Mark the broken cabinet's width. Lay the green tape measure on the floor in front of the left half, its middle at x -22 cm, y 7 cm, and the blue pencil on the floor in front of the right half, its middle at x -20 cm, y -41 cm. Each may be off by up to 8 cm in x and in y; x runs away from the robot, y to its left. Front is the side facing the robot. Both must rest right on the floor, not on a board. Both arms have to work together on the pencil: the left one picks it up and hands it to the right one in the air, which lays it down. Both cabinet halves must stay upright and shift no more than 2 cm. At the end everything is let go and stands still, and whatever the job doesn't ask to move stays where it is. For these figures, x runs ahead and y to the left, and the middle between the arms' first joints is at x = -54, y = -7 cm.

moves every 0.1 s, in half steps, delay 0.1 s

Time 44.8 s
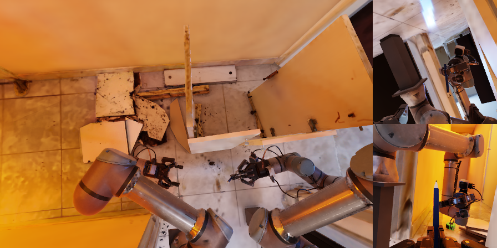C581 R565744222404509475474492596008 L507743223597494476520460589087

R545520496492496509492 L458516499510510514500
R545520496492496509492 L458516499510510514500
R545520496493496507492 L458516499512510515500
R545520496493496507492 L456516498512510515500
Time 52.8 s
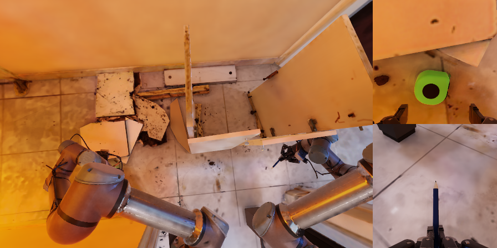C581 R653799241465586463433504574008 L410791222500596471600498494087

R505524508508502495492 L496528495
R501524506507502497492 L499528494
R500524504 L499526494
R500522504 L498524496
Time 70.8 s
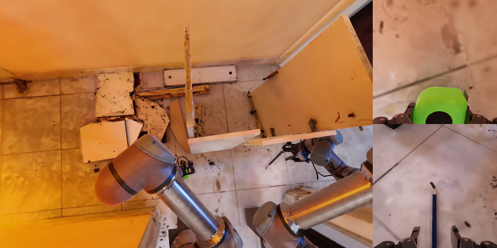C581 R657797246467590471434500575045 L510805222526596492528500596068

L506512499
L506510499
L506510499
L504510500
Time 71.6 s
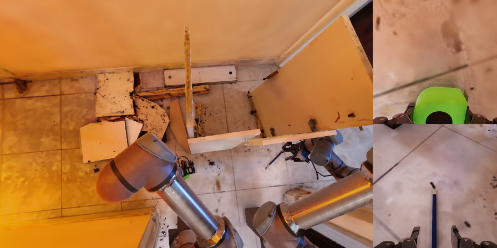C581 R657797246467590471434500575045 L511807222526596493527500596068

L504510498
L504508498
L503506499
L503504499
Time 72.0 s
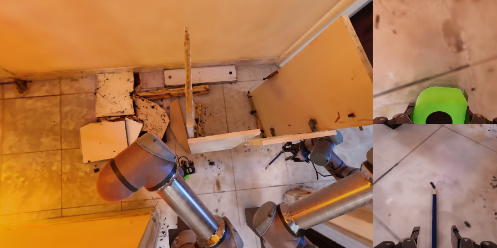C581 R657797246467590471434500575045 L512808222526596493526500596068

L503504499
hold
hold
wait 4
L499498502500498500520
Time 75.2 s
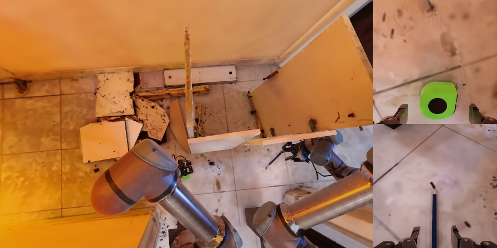C581 R657797246467590471434500575045 L508796223526596493526500597087

hold
hold
hold
hold
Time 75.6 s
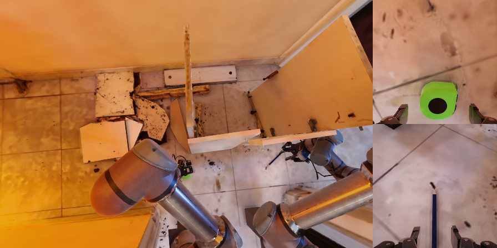C581 R657797246467590471434500575045 L508796223526596493526500597087

hold
hold
hold
hold
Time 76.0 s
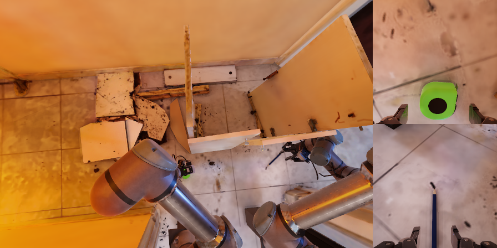C581 R657797246467590471434500575045 L508796223526596493526500597087

done
